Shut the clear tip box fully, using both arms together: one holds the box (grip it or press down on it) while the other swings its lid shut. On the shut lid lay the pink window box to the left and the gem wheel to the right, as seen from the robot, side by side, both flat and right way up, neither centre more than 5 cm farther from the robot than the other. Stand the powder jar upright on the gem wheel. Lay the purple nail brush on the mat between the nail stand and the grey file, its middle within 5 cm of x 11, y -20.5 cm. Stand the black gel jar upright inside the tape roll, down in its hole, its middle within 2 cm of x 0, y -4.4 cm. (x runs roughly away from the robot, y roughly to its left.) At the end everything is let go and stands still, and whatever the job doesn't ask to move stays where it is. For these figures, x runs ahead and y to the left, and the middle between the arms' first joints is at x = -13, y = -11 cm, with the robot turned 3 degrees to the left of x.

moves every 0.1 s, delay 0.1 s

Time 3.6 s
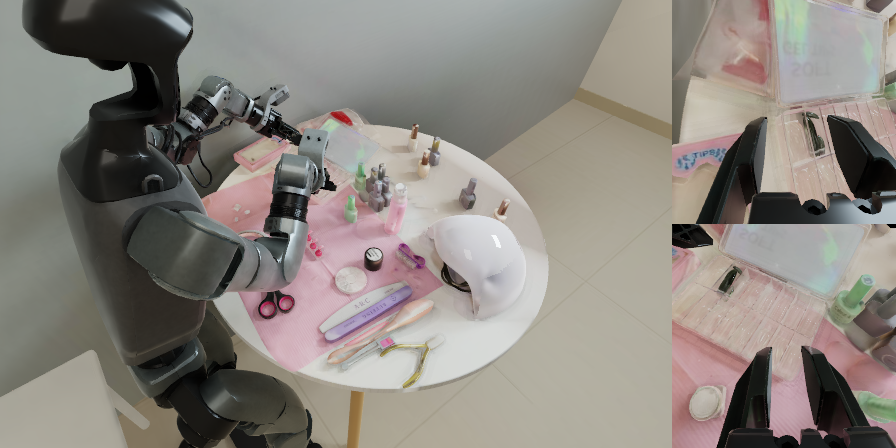C548 R492642413518567572597502475021e479617341 L478644450573566518553461425045e423613407

R481514529495496500500 L506501506
R481518534494495500500 L508501506
R489513524496496498500 L507499504
R495513513498498498500 L508501504
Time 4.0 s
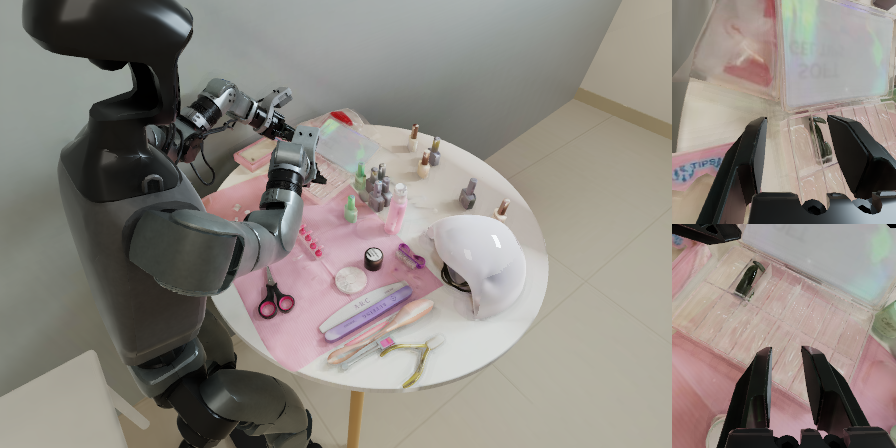C548 R485650422513574566598503478021e477610349 L479647452573566518554461425045e425612407

R498511508 L510503504
R497510508501498497500 L509501504
R498514502499498497500 L505497503
R496517493495498498500 L504494503
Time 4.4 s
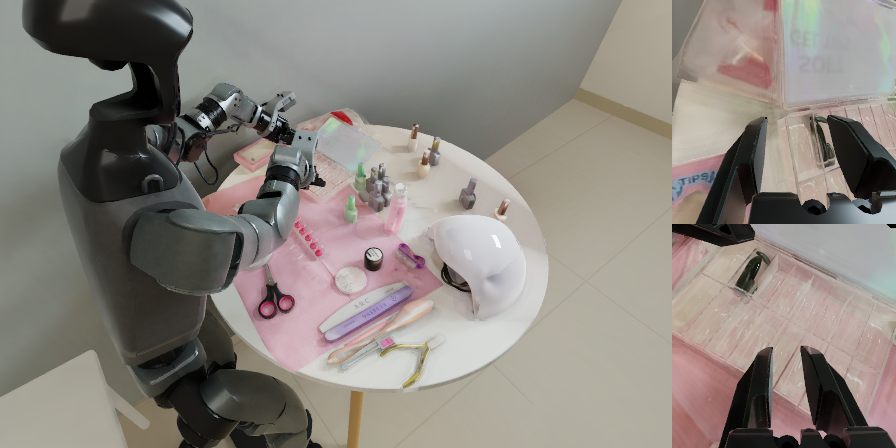C548 R486652425514571569597502477019e476608351 L481649452573566518554461425045e427612407

R494519487492498500500 L504493502
R490521482490498500500 L504493502
R487523479488498501500 L504493502
R488522479488497501500 L503493502
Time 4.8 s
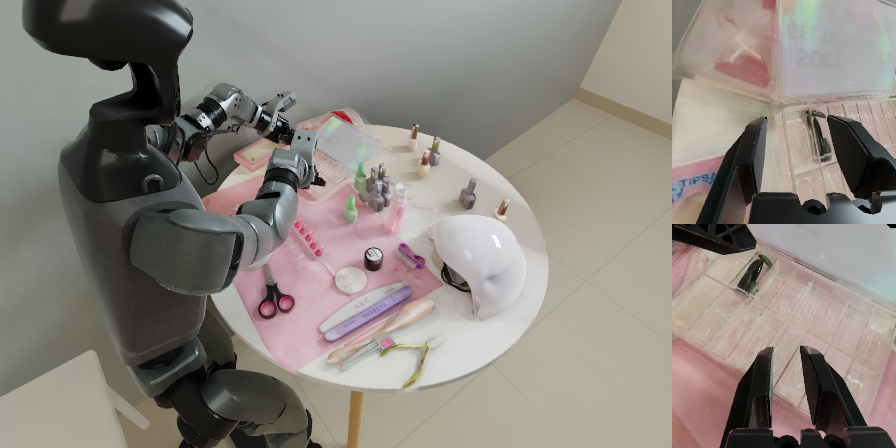C548 R486652426516569571597501477019e476609351 L481649452573566518554461425045e427612407

R489525478486497502500 L502495502
R490527477486497503500 L501497501
R490529476485497503500
R490530475485498503500
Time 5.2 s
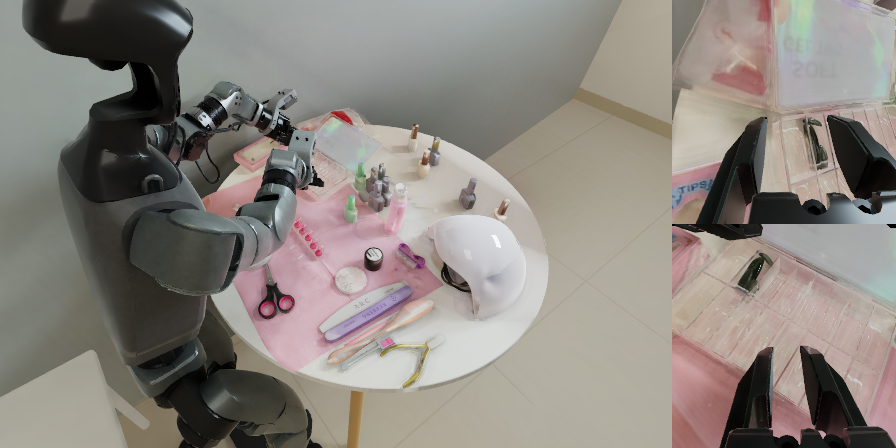C548 R485652425517569570597500477019e475609350 L482647453574565518553462424045e427612407

R490532473484498504500
R490534471483498504500
R489535470482498504500
R489535470482498504500
R490535470483498504500
R489535470483498504500
R489534471483498504500
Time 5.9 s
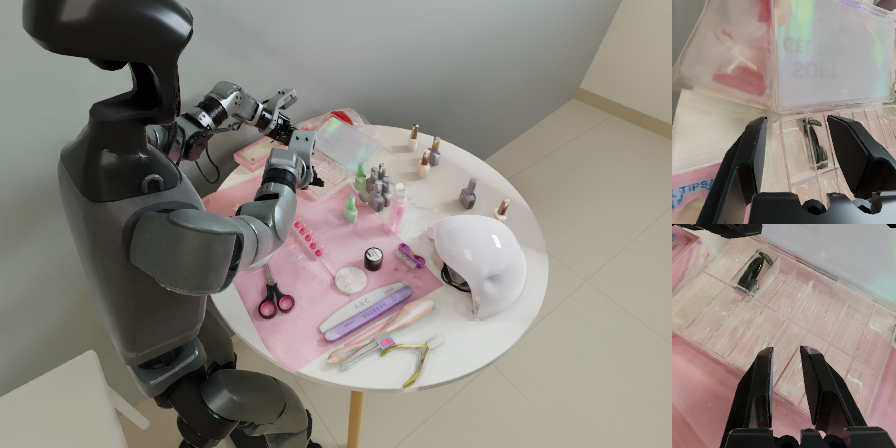C548 R485652425517570570597500477019e475609351 L482647453573565519553462424045e427612407

R490535470483498504500
R489535470483498504500
R490535471483498504500
R490535470483498504500
R487541464479497505500
R485546458477497506500
R485546457476497506500
R482545456477497506500
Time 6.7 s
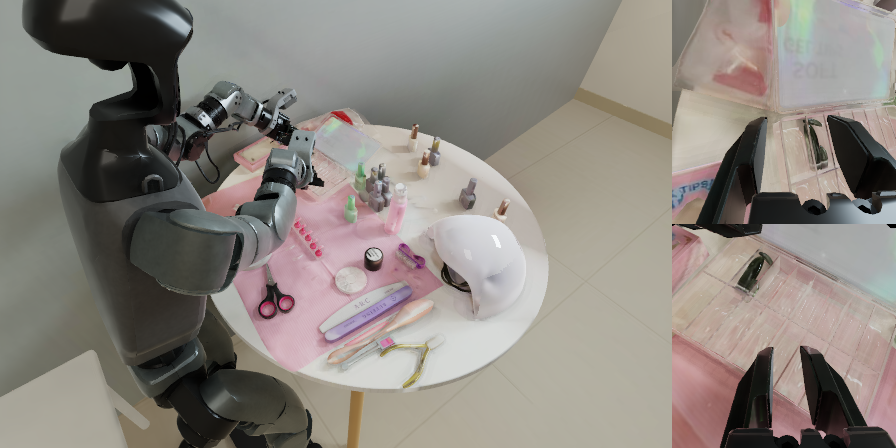C548 R485652425517570570597500477019e475609350 L482647453573565519553462424045e427612407

R480545453477497506500
R478545452477497506500
R478545452477497506500
R481548452475497506500
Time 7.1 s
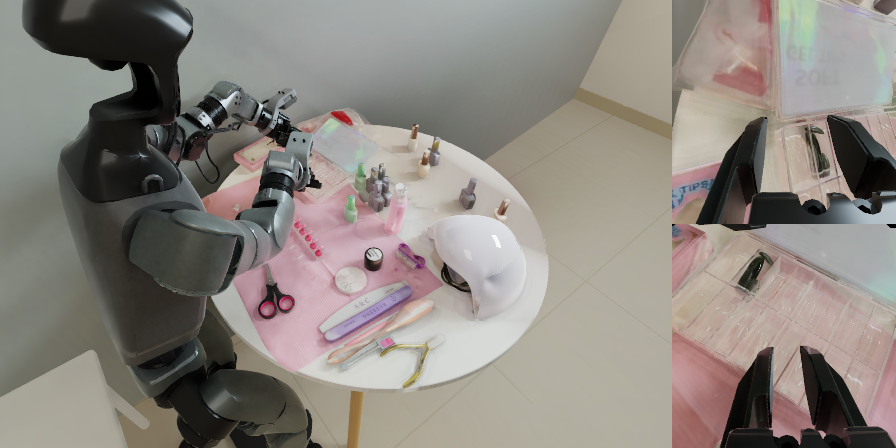C548 R484652424517570570597500476019e475611349 L482647453573565519553462424045e427612407

R483550453474496506500
R485552453473496506500
R485554452472496507500
R485554452473497507500
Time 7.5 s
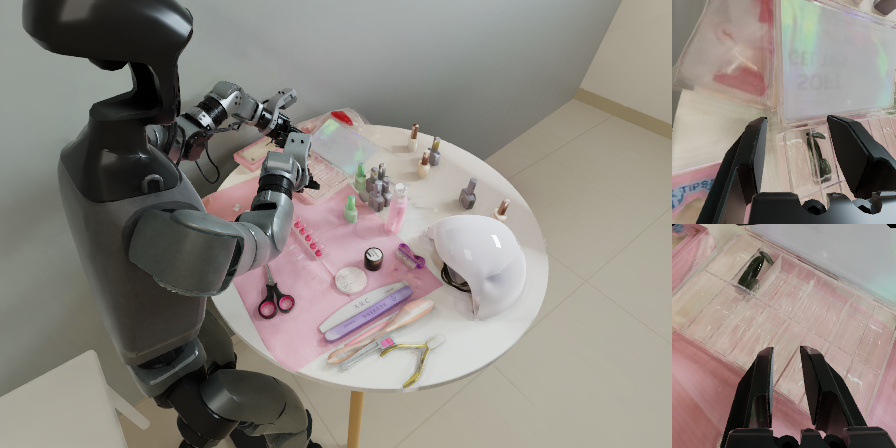C548 R483652423517570569597500477019e474612348 L482647453573565519553462424045e427612407

R485554452474497507500
R484553452474498507500
R484553452474498507500
R484554451474498507500
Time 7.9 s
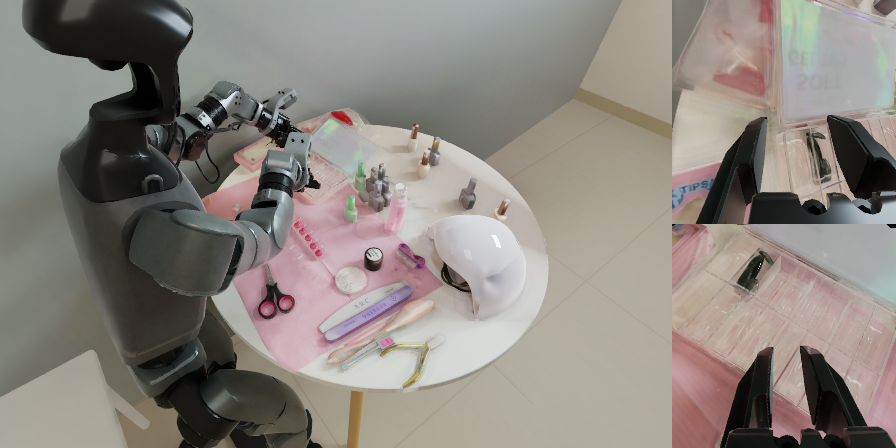C548 R483653423517571569597499477019e475611349 L482647453573565519553462424045e427612407

R484553451474497507500
R484553451474497507500
R484553452474497507500
R484553451474497508500
R484553451474497507500
R483553452474497508500
R484553451474497507500
R484553451474497507500
R500500500500500500500
hold
R500504497
R498504496
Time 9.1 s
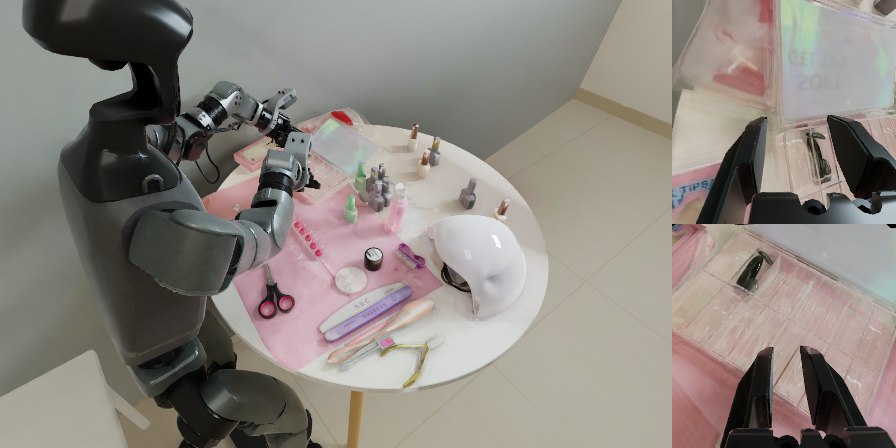C548 R483652423517571569597500477019e475611349 L482647453573565519553462424045e427612407

R498504494496499500500
R498505493496499499500
R498506493495499499500
R498506494495498499500
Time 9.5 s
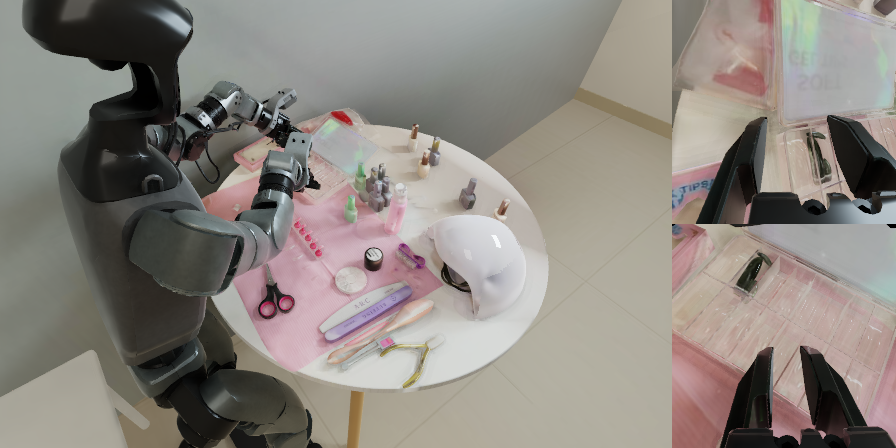C548 R483652423517570569597501476019e474612349 L482647453573565519553462424045e427612407

R498506494495498499500
R498506494495498499500
R498506494495498499500
R498506494495499499500e514495500
R498506494496499499500e526487500
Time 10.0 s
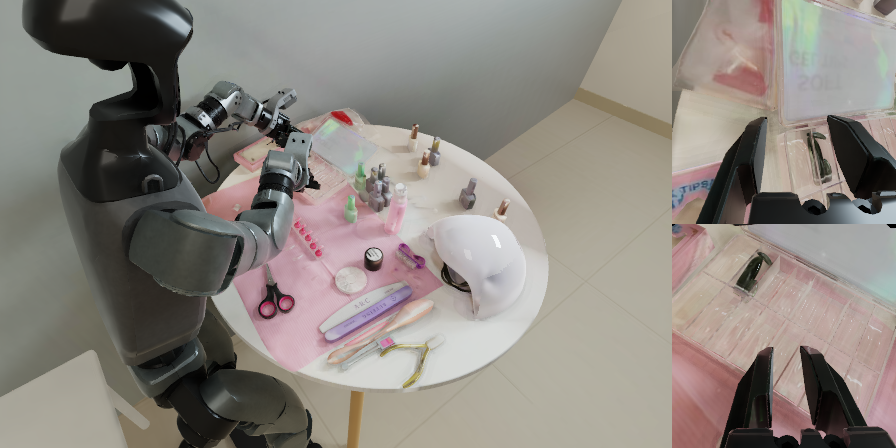C548 R484652423517571569597500476019e476611349 L482647453573565519553462424045e427612407

R495506495496498500500e531479502
R493506495497498501500e524477505
R493506496497499501500
R499505496
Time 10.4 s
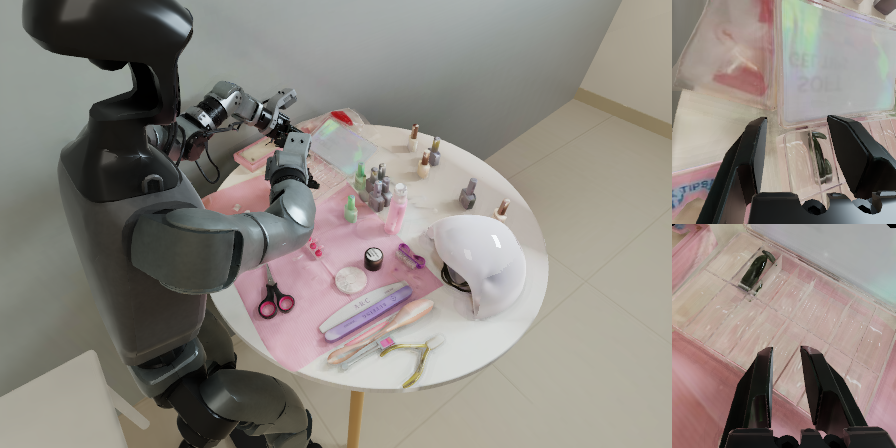C548 R482652423515571569598501478019e484606349 L482647453573565519553462424045e427612407

R508504495497501498500
R511504494496502497500
R511504494496502497500
R511504494496502497500
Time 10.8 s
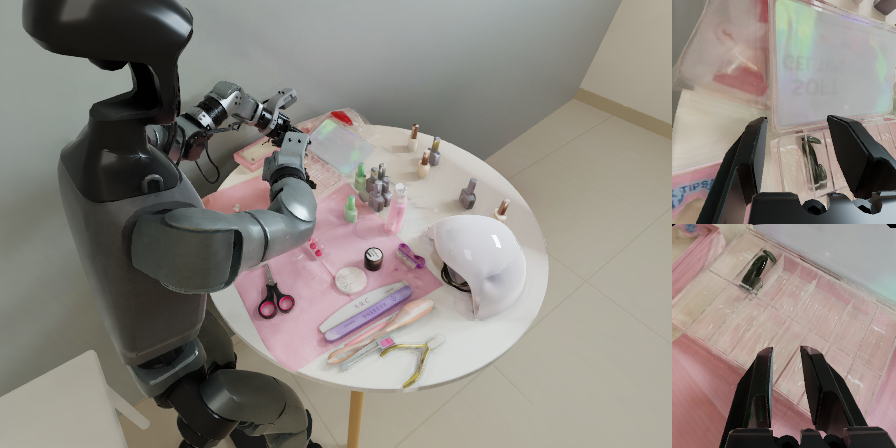C548 R481652423514571569597502478019e484605350 L482647453573565519553462424045e427612407

R511504494496501497500
R511504495496501497500
R511506493495501497500
R512508491495501497500
R511510490494501497500
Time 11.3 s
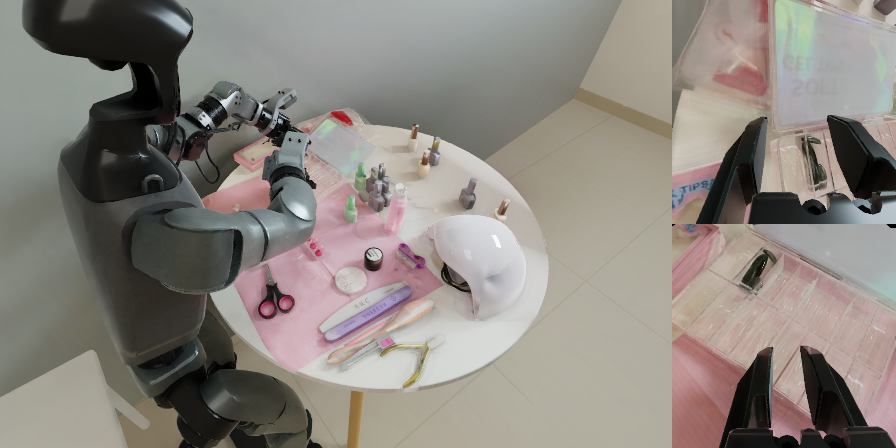C548 R481652423514571569597503478019e484605350 L482647453573565519553462424045e427612407

R511512488493501497500
R511514486492501497500
R509513487492501497500
R510513487492501497500
R510513487492501497500
R509513487493501498500
R509513487493501498500
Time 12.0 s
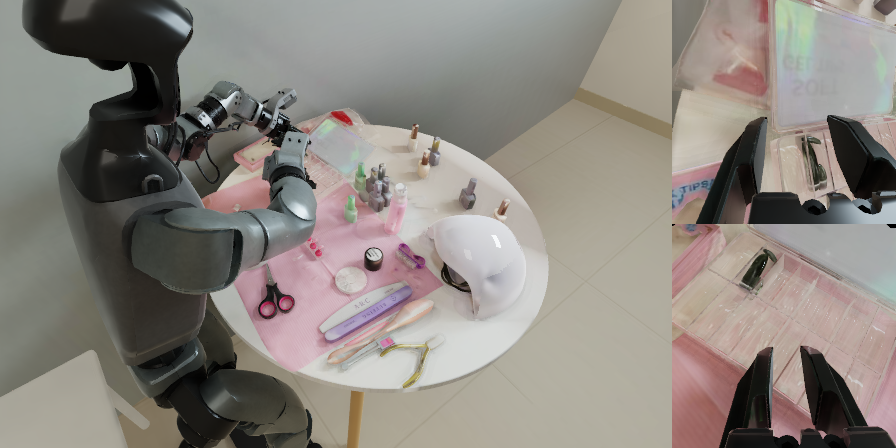C548 R481652423514571569598502478019e484605350 L482647453573565519553462424045e428611407

R509512487493501497500
R510512487493501497500
R510513487492501497500
R511513487492501497500
R511513487492501498500 L504505501500502501500
R509513487493501498500 L507509502500503501500
R509513487493501498500 L509513503500505501500
R509512488493501498500 L509514502500505501500
R510512487493501498500 L506512499500504501500
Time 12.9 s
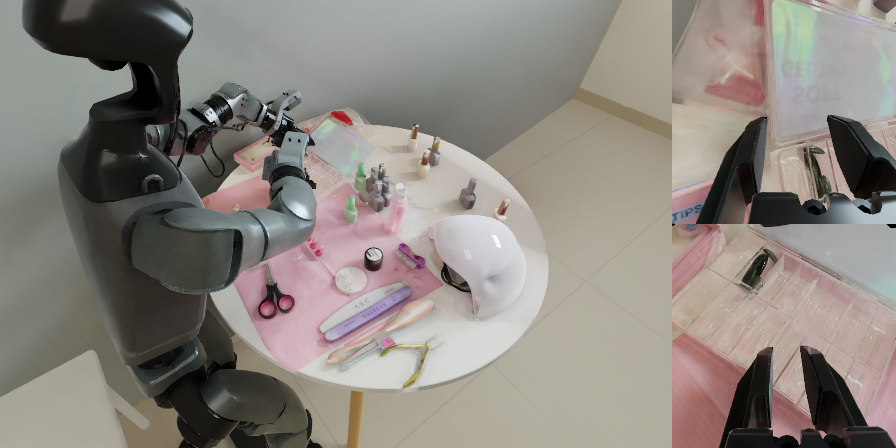C548 R481652423514571569598502478019e484605350 L485649454574565516550461423045e430609408

R510512487493501498500 L504509496500503501500
R509512487493501498500 L504504494501504499500
R511513487492502497500 L505500495504505498500
R511513487492502497500 L504495496510508494500
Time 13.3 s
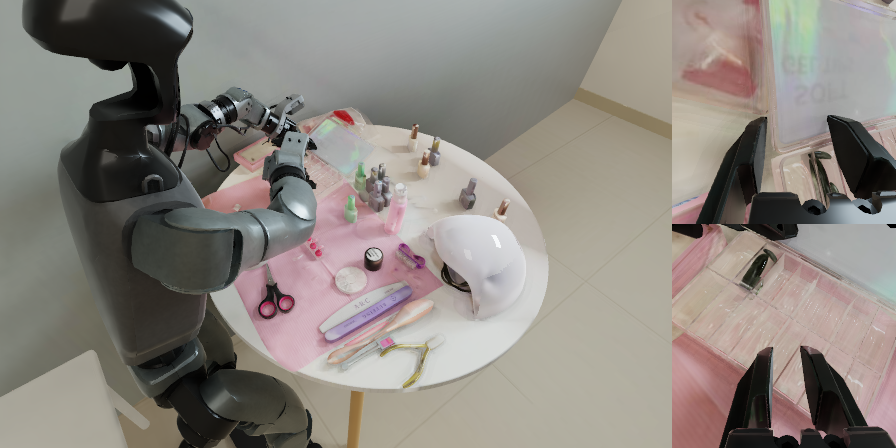C548 R481652423514571569598502478019e484605350 L485652453575565514547462420045e432608408

R510513487493501497500 L505489497515510490500
R509513487493501498500 L505483497518511489500
R509512488493501498500 L505479497519511489500
R511513487493501498500 L502476495520511490500
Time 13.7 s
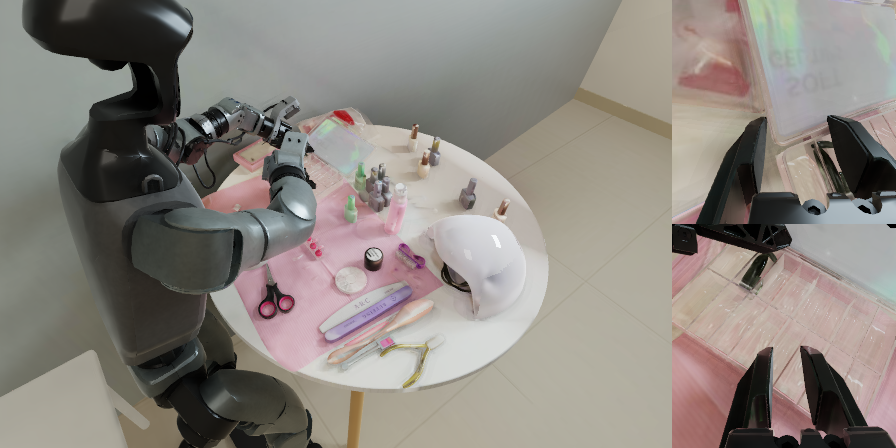C548 R481652423514571569598502478019e484605350 L484651452580557516537473411045e426613406

R510512487493501498500 L500474493520512491500
R509512488493501498500 L497474490520511493500
R510512487493501497500 L494475488519510494500
R510512487493501497500 L490478485518507497500
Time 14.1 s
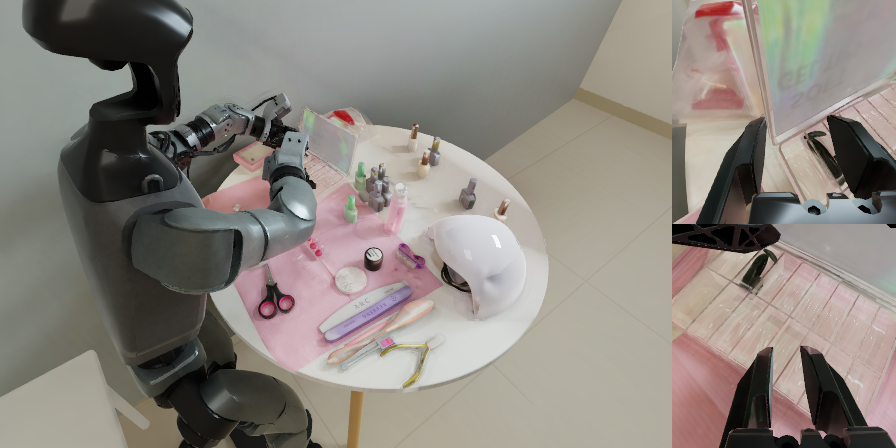C548 R481652423514571569598502478019e484605350 L482646450586549518524492403045e418618403

R509512488493501497500 L487480484517504499500
R512513487492502497500 L481487485513497503500
R511513487492502497500 L478490486510492505500
R511502493495501497500 L478495489505489505500
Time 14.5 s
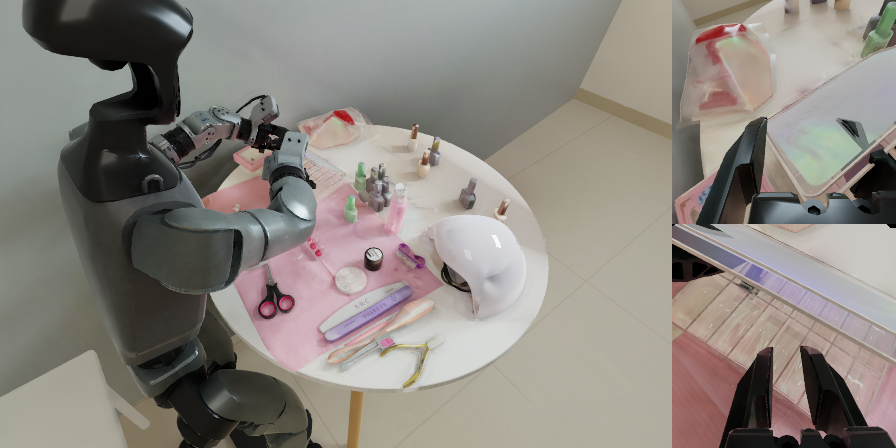C548 R481652423514571569598502478019e484605350 L476643444585547523521510403045e408621398

R513491499497501497500 L480499492502489504500
R508486491497501497500 L486501496500492502500
R507482484498503496500 L490502498499495502500
R500478476500503495500 L493503499499497501500
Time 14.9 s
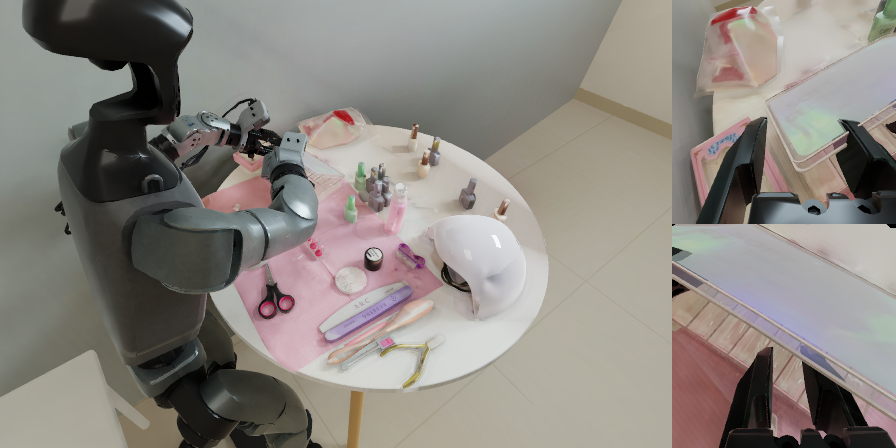C548 R479652420512575565598502480019e485605349 L470642441579551534531515406045e402623393

R496477473502502495500 L493504498498497501500
R497479481503501495500 L495503498
R503482494503501495500 L494504497499497501500
R509487501502502495500 L492507497498497502500
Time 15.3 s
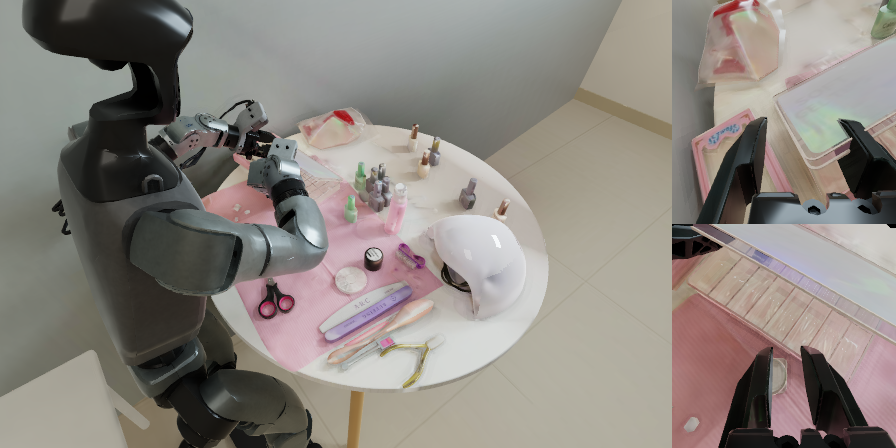C548 R475649411512575565598502480020e489610342 L468643440578552535533514407045e401623392

R514492502501503495500 L488510494498494503500
R514492502501503495500 L485512492498492503500
R514493502501503495500 L484509489497492502500
R514493502501503495500 L486504491498493502500
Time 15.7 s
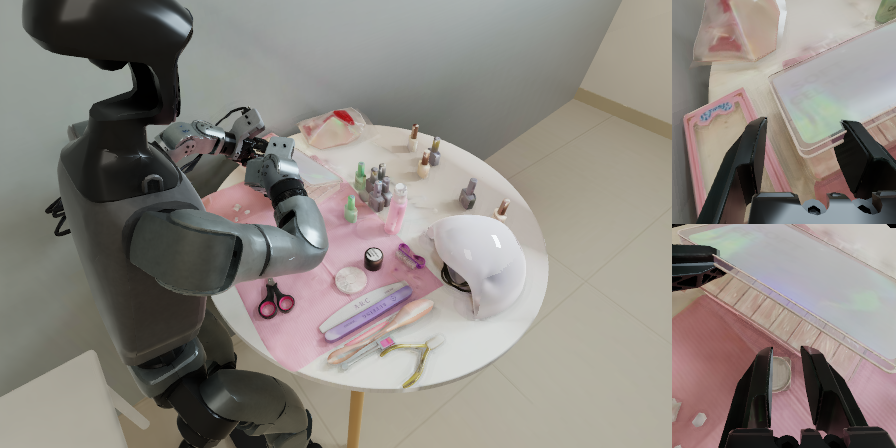C548 R475648411513575565598501479020e489609342 L465646437574555538538513408045e400624388

R509495502501502497500 L488502492498494501500
R505497501 L492502494498496501500
R503498501 L493502495498497500500
R502498501 L493502495498497500500
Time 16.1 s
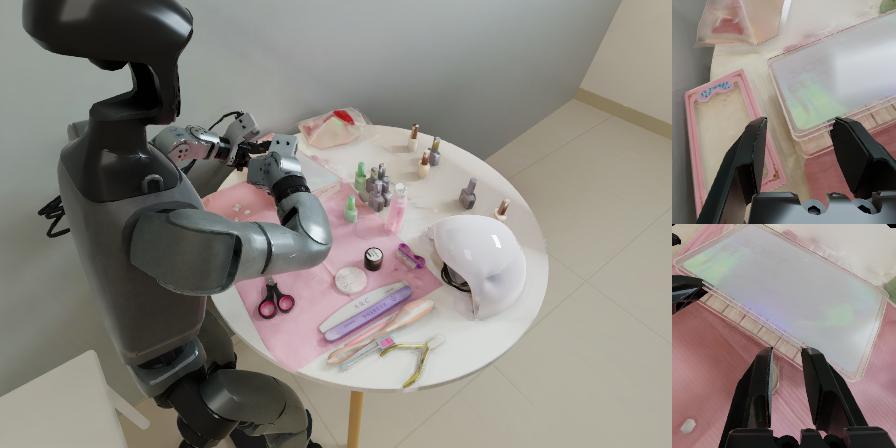C548 R477646411516574565598499478020e490608343 L462647435571557542543513411045e398625385

R502499501 L492502494498497500500
L492502494498497501500
L492502494498497501500
L492502494498497501500
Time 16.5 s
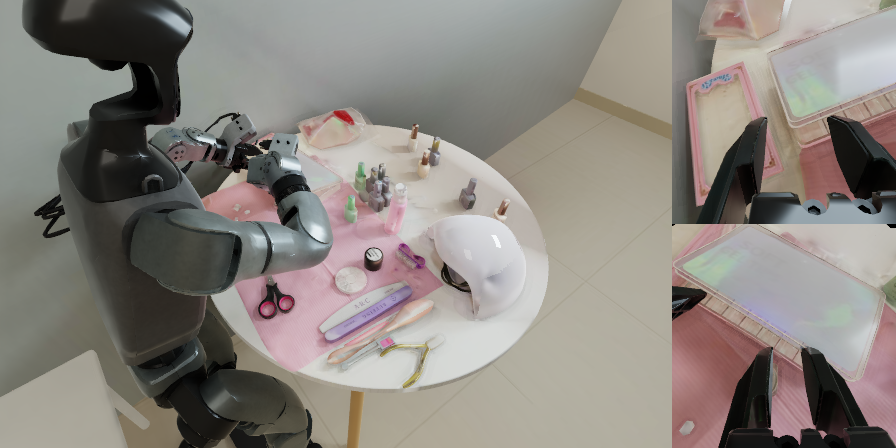C548 R477646412516574566597499478020e490608343 L460647433569558543545512412045e397625383

L494503496498497500500
L496503498
L497503499
L497503499
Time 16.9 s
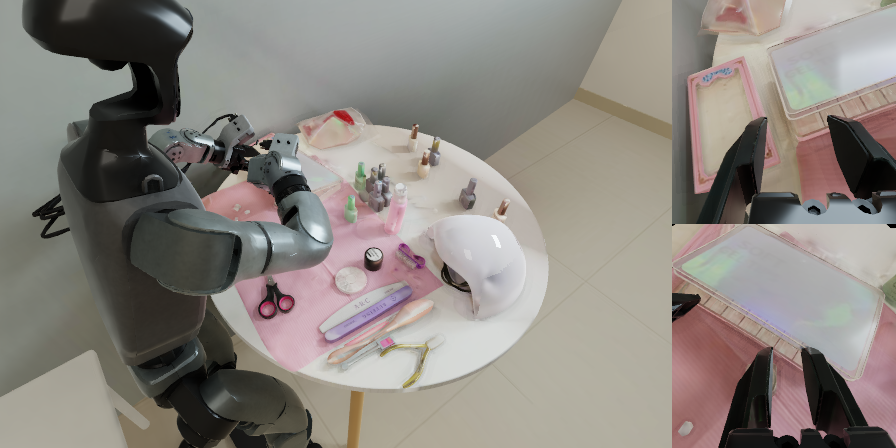C548 R478646412516574565597499478020e490608343 L459647432568558545547511413045e397626382

L497503499
L498502499
hold
hold
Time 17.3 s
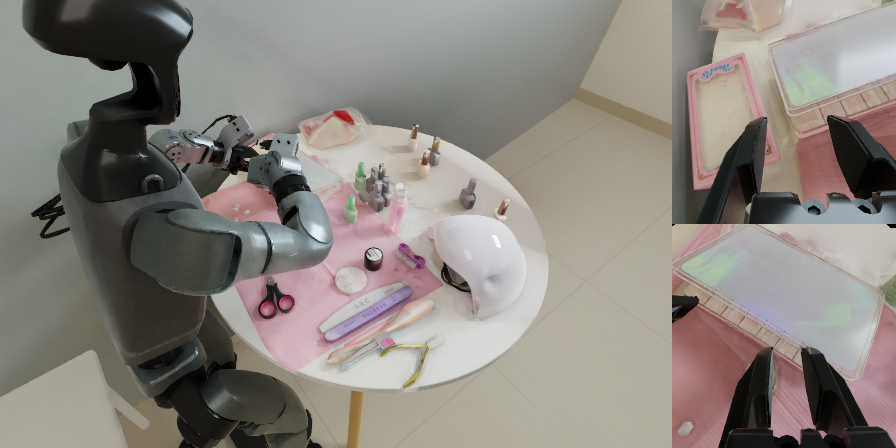C548 R478646412516574565597499478020e490608343 L458647432568558544548511413045e397626381

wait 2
R498504497 L500501494498497499500
R496508494500500501500 L500502488497493498500
R496509488 L500503483497490498500
R497508485 L500503483497489498500
R500508483 L504507485496488498500
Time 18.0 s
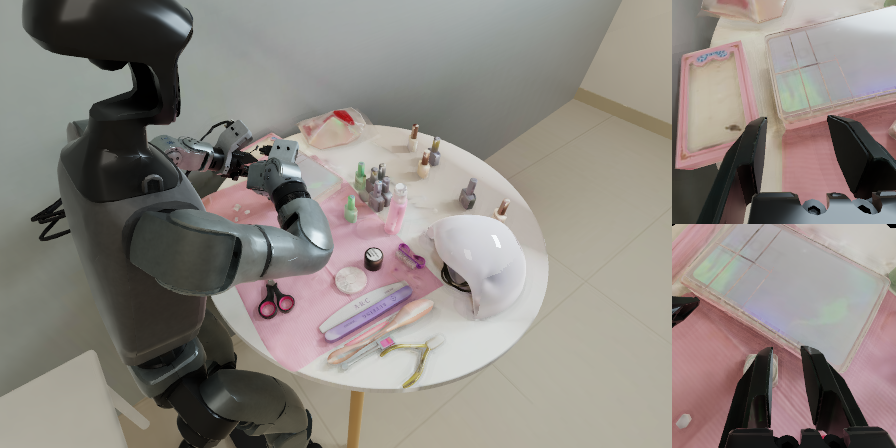C548 R477649409515574565597500477020e491610340 L458648428565558549556506418045e399628376

R504509483 L508511488496487498500
R508509490 L510512494497488500500
R509507497 L512510499498491500500
R509505503 L511508503498495501500
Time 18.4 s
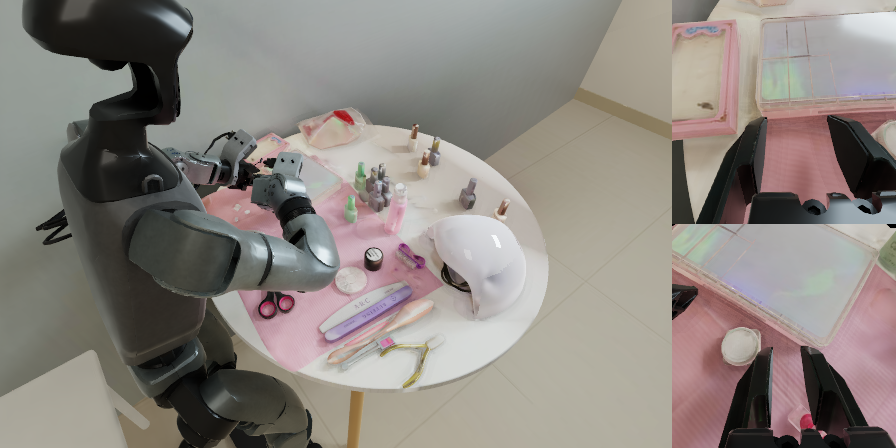C548 R480652404516574565597499477020e493612335 L461651424559559556569499428045e405631370

R510504505 L511505505
R510501508 L511503505
R510501508 L511503505
R508501506 L509503503
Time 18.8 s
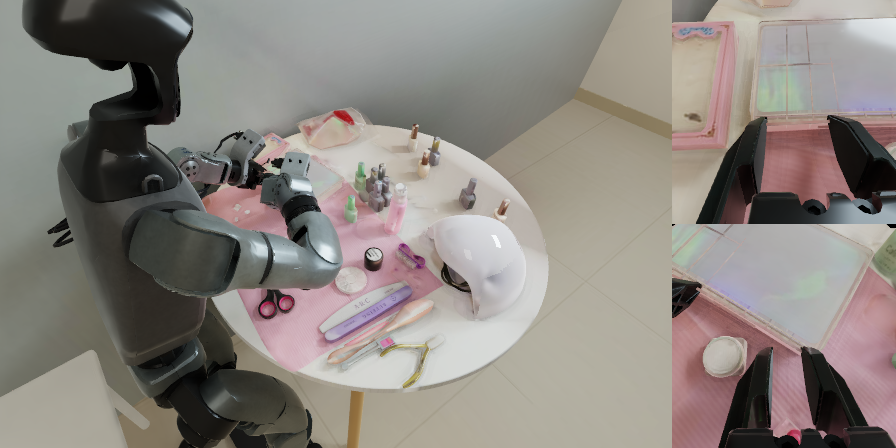C548 R483653406516574565597499478020e494610336 L464652427557560557572498430045e409632371

R505500505 L507502502
R499498501 L501499499
R496495498 L498496496
R492485495 L494485496
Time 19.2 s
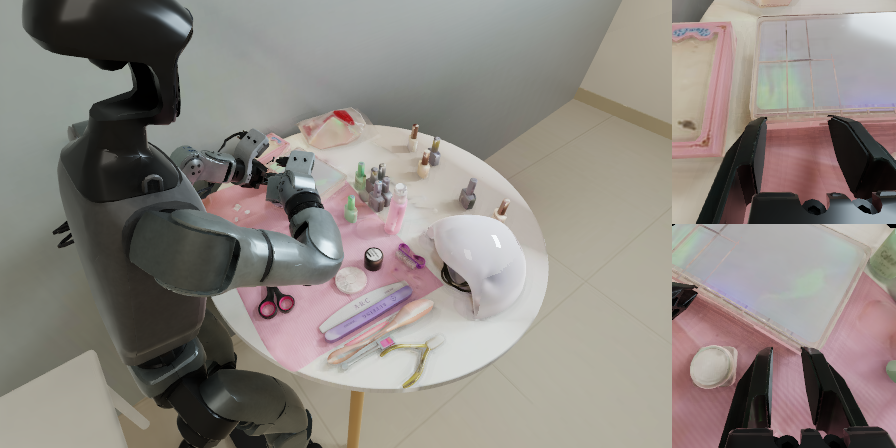C548 R485653407516574565597499477020e494609337 L465652427556561556572499430045e411632372

R490478492 L491476498
R492483494 L495481498
R494491497 L499491497
R498498499 L502499497
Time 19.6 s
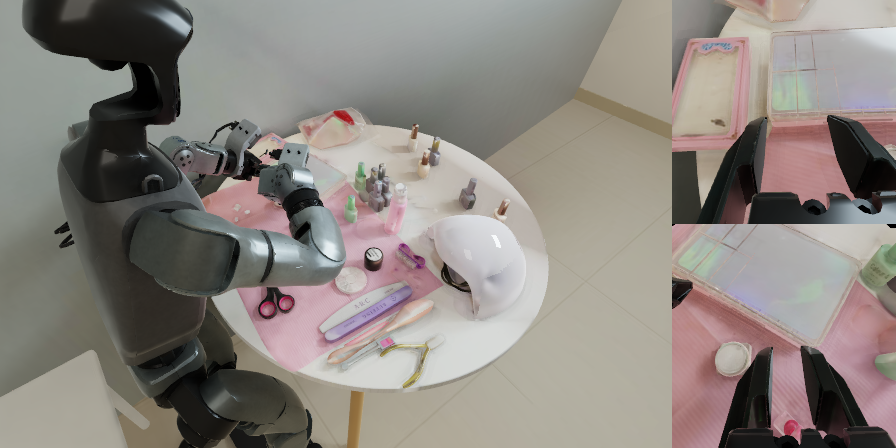C548 R483647405516574566597499477020e495609336 L462646427555560557572500431045e411632373

L503499498
L503500498
L503500498
L503499498
L502500498
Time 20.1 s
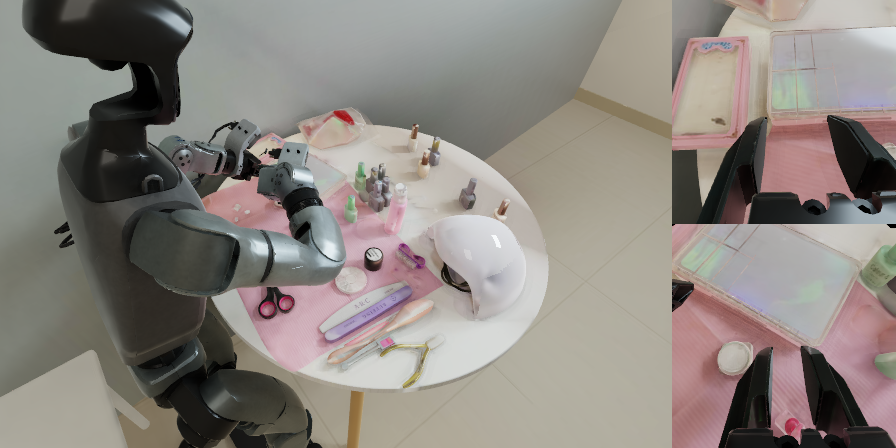C548 R483647405516574566597499478020e495609336 L462646427555560557572500431045e411632374

L502499499
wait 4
R506498486500499501540 L494501506501498500537
R513495473499497501540 L487501513501496500537
R515492466499495501539 L482502517500494500523
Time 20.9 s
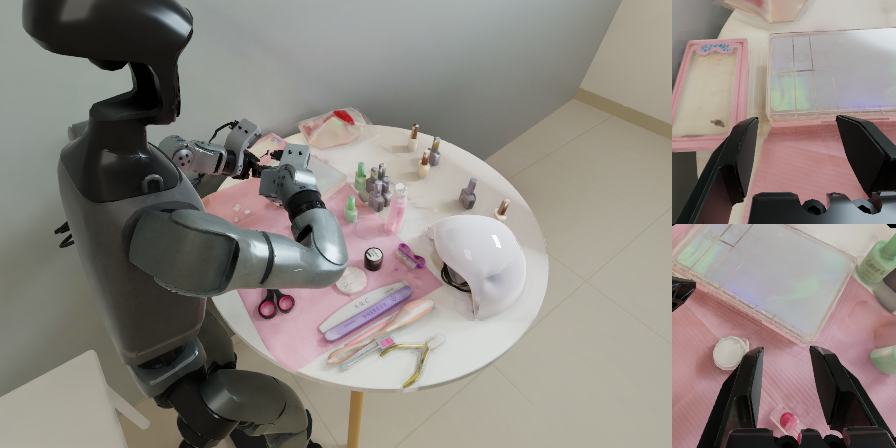C548 R485647402516574565597499477043e496609334 L462646428556560558572500430067e411632374

R505493479500495501520 L485503513499495500505
R504496478499494502508 L485503513499495500500
R508498473499494502500 L483503515500494500500
R515498465498494501500 L479504518500493500500
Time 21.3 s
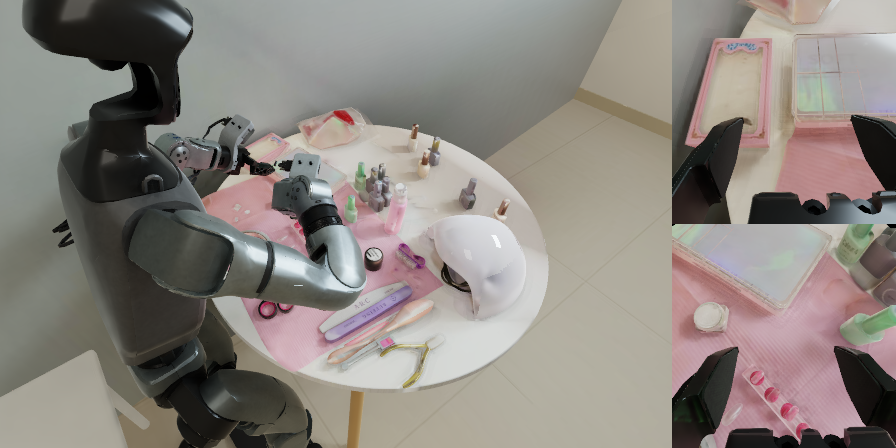C548 R490645392512576564598499482072e502607324 L457646432553559560575500434081e409632375

R506497479500495501500 L484504513500495500500
R507497479500495501500 L484503514500495500500
R511500474500495501500 L482503515500494500500
R519501465499495499500 L479503518500493500500
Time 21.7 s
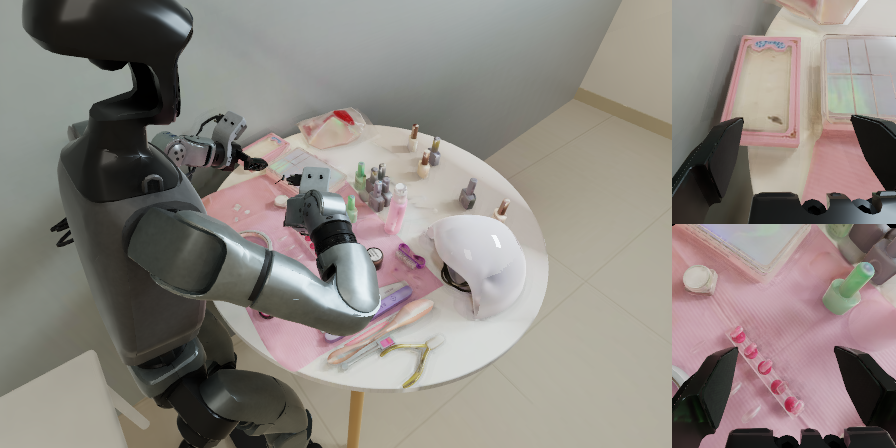C548 R494645382507577563599501488072e505603313 L452647437550559564579500438081e407631375

R510498480501496499500 L484503513500495500500
R511498481501496499500 L490502507500497500500
R514500475501496500500 L495502503
R519502468499496499500 L496502502
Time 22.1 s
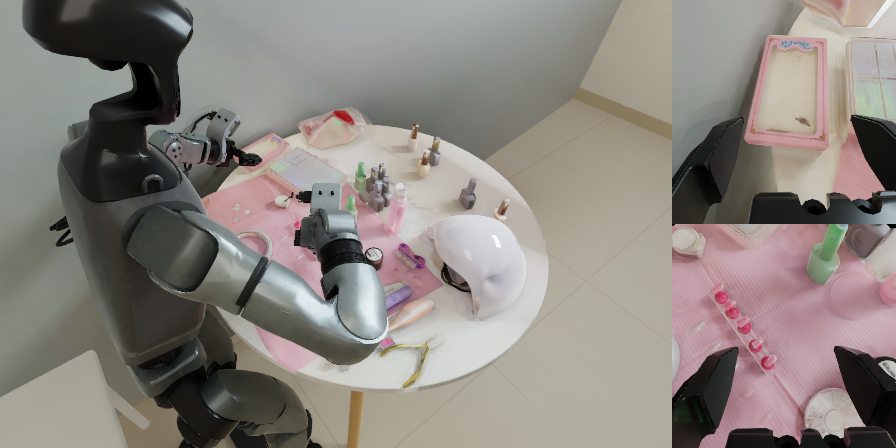C548 R498645371503578562600501493072e506598303 L448647440547558566581500442081e406631376

R512499481501496499500 L496502501
R510499486501496499500 L496502501
R511501485501497499500 L497502501
R513501483 L498501501
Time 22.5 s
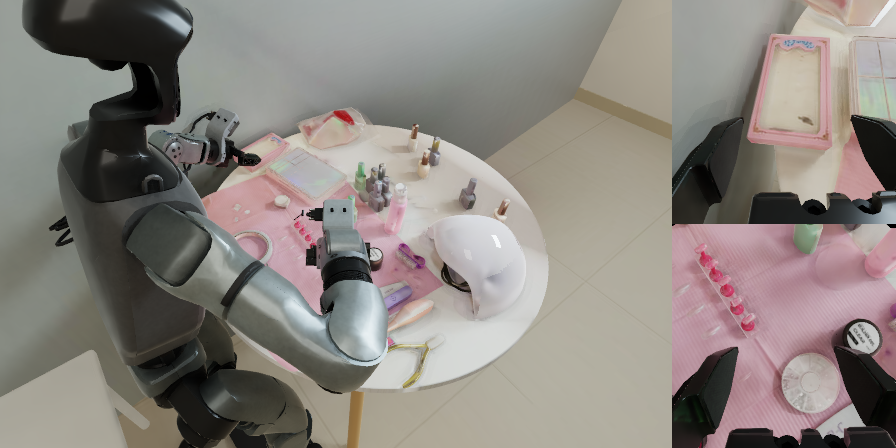C548 R503646362500579561600501498072e504592294 L448647441547558566582500442081e406631376

R511501487500498499500
R510501489
R509501491
R508502491
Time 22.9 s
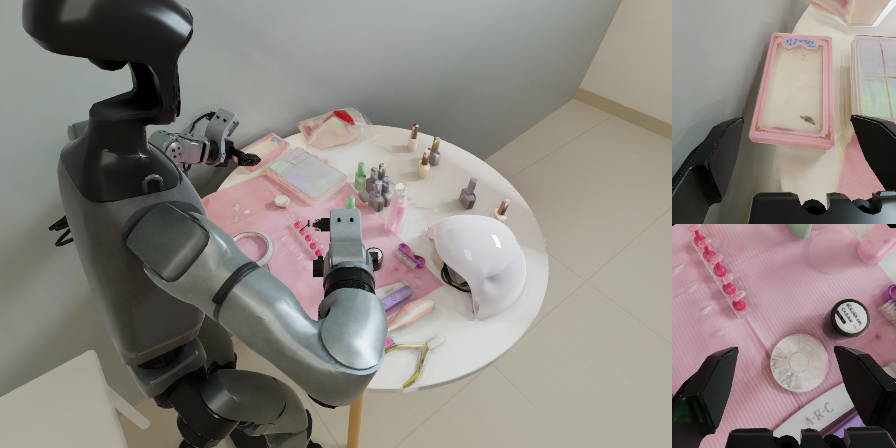C548 R505646358499579561600502500072e503589290 L448647441547558566582500443081e406631376

R508501492500499498500
R508502491
R509501492
R508502493
